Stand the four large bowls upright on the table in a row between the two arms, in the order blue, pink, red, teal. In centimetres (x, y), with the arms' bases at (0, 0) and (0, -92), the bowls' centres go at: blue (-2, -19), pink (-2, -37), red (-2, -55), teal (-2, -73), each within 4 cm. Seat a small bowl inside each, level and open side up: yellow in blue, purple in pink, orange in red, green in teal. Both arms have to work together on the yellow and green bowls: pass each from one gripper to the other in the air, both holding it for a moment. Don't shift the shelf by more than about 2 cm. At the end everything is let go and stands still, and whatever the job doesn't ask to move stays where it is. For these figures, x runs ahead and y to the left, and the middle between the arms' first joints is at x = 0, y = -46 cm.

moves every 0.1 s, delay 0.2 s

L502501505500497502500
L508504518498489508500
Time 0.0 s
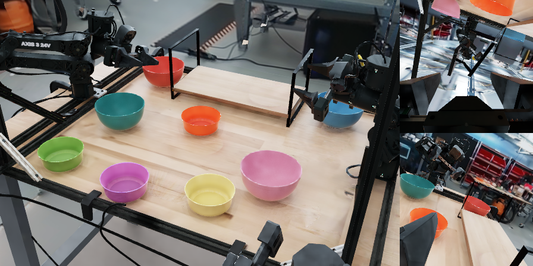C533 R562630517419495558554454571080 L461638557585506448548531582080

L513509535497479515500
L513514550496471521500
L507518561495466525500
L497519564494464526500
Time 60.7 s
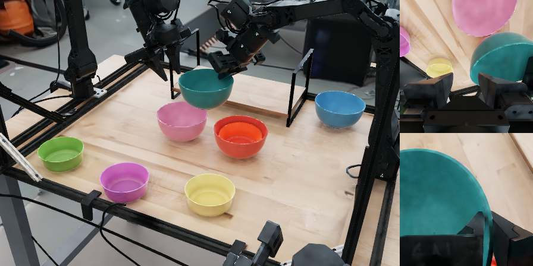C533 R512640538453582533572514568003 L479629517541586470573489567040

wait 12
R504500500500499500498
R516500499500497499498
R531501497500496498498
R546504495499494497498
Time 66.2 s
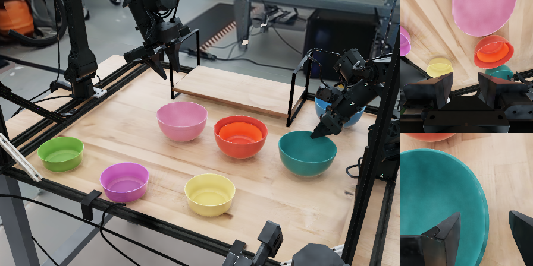C533 R574667508443581515543514589040 L479629517541586470573489567040

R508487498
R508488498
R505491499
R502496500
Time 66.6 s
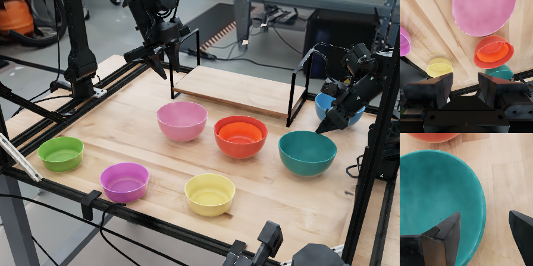C533 R577662508443580515543514589040 L479629517541586470573489567040

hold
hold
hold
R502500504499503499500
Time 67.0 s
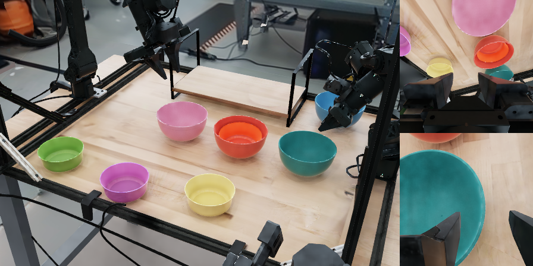C533 R578661508443580515543514589040 L479629517541586470573489567040

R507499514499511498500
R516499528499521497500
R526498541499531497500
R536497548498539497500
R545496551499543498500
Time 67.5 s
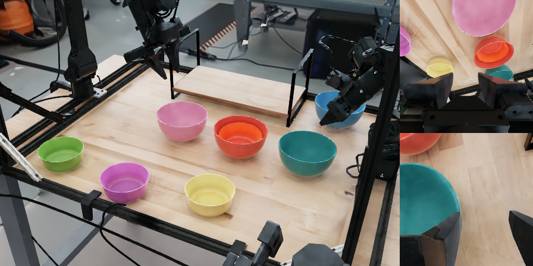C533 R584660518451582530565512575040 L479629517541586470573489567040

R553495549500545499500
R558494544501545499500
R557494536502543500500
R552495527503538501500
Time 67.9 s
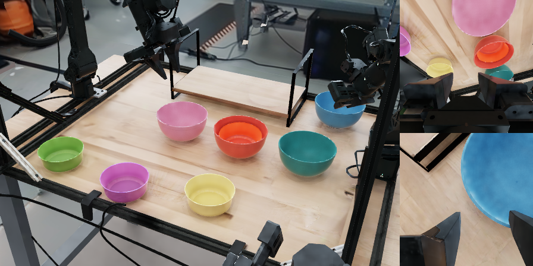C533 R603659536478584550597512523040 L479629517541586470573489567040

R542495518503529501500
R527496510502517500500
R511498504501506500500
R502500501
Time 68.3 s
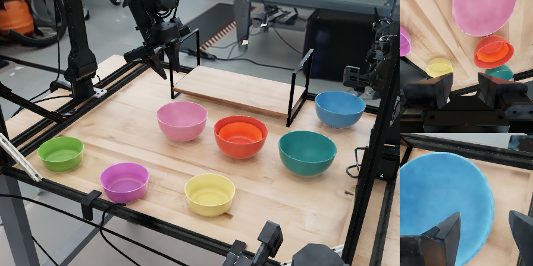C533 R620658544501582558598512482040 L479629517541586470573489567040

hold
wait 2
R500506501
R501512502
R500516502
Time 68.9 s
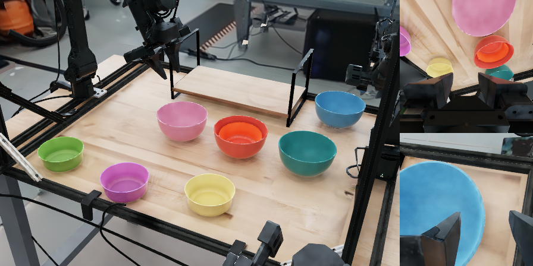C533 R620658544501581558597512481040 L479629517541586470573489567040

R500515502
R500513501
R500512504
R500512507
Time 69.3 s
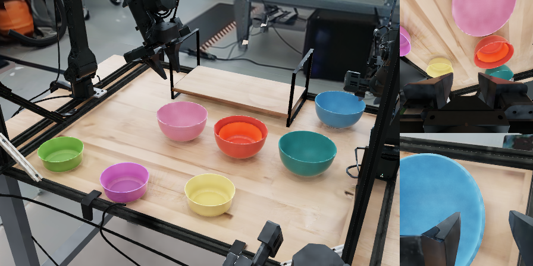C533 R620664545501581558598512482040 L479629517541586470573489567040

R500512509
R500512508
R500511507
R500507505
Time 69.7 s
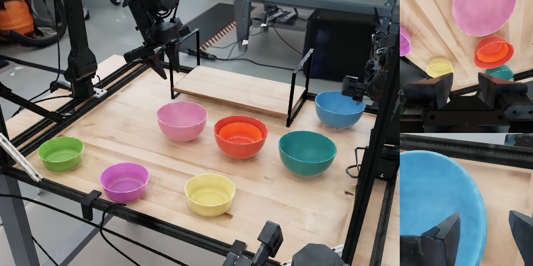C533 R620669548500581558598512482040 L479629517541586470573489567040

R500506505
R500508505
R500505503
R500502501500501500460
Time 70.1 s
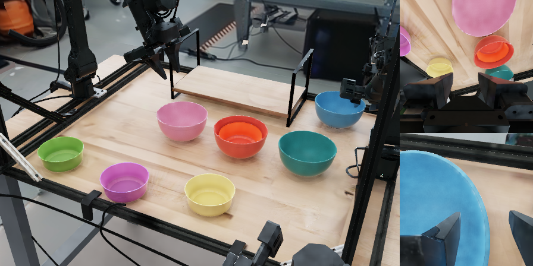C533 R620672551500582558598512482040 L479629517541586470573489567040

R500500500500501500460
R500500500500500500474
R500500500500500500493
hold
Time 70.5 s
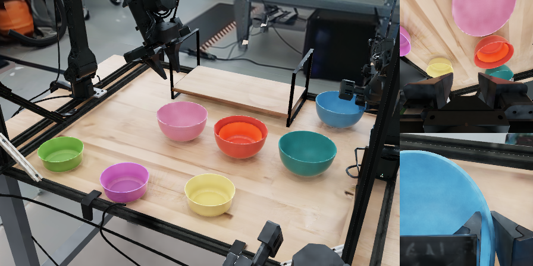C533 R620672551501581558597512481004 L479629517541586470573489567040

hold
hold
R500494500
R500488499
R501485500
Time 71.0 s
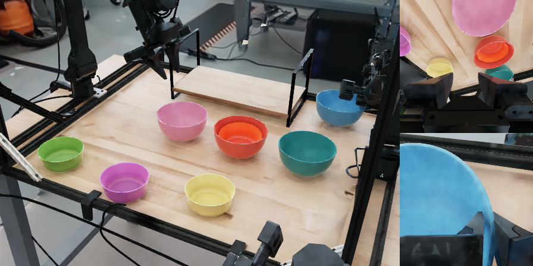C533 R620672551501582558597512481004 L479629517541586470573489567040

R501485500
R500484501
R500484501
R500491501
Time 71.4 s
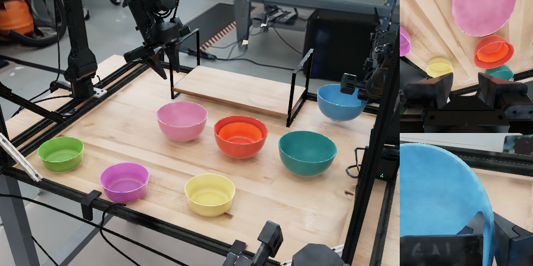C533 R620666551501582558597512481004 L479629517541586470573489567040

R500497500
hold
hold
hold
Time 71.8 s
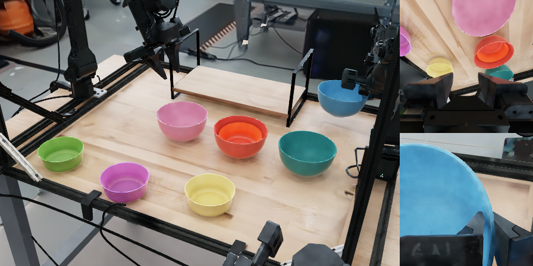C533 R620664551501582558597512481004 L479629517541586470573489567040

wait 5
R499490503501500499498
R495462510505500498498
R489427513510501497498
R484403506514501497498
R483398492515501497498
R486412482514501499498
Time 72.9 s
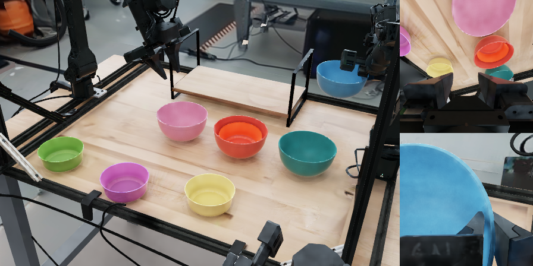C533 R616639555505574567598510482004 L479629517541586470573489567040

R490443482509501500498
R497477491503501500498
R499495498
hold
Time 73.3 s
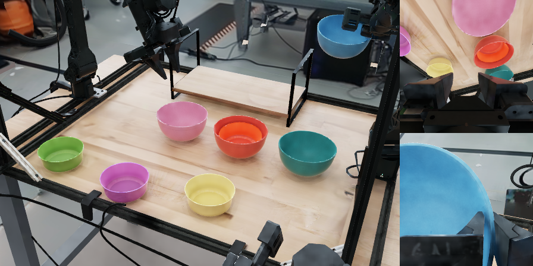C533 R612614549506564576598512482004 L479629517541586470573489567040

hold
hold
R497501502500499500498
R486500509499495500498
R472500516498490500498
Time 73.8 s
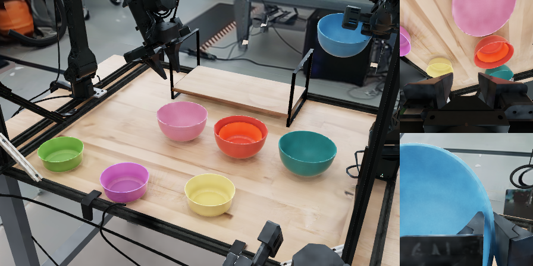C533 R612614550506565576598512483004 L479629517541586470573489567040

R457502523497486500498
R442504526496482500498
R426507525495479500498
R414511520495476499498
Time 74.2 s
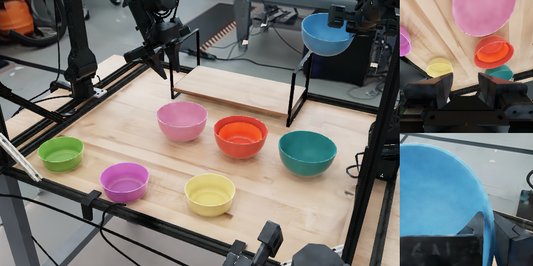C533 R596616558492568573599511501004 L479629517541586470573489567040

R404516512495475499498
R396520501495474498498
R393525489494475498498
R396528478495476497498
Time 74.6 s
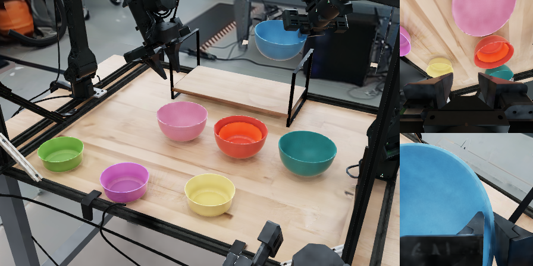C533 R558622563470573561594510534004 L479629517541586470573489567040

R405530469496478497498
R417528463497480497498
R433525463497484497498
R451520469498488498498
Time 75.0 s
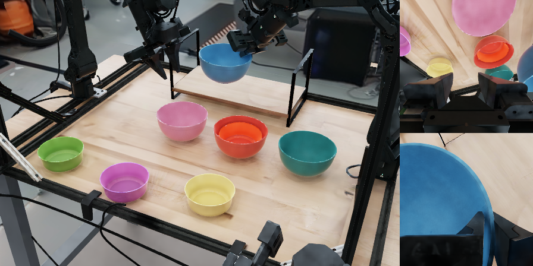C533 R520635551457579544579509561004 L479629517541586470573489567040

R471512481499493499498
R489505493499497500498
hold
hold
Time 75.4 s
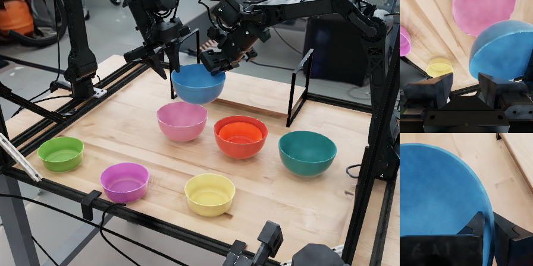C533 R506640542454581537571509569004 L479629517541586470573489567040

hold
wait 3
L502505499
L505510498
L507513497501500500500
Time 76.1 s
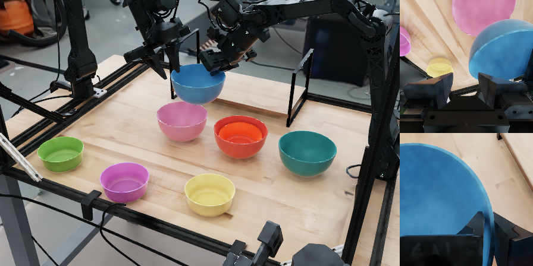C533 R507640542454581537571509569004 L479629517541586470573489567040

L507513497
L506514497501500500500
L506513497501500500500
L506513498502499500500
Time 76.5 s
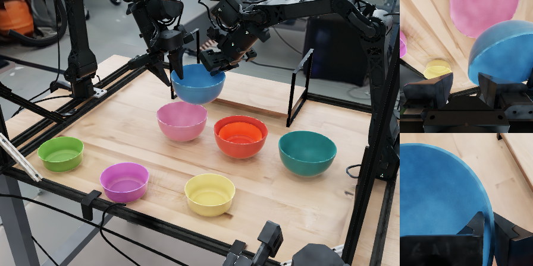C533 R507640542454581537571509569004 L482635516541587471573488568040

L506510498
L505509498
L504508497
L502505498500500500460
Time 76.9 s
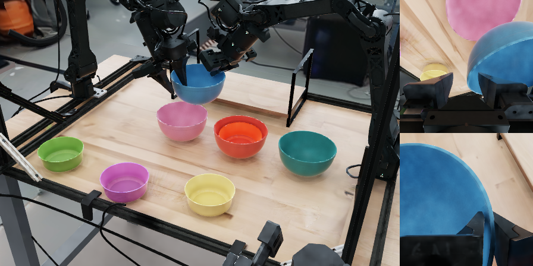C533 R507640542454581537571509569004 L484639515541587473572487568040

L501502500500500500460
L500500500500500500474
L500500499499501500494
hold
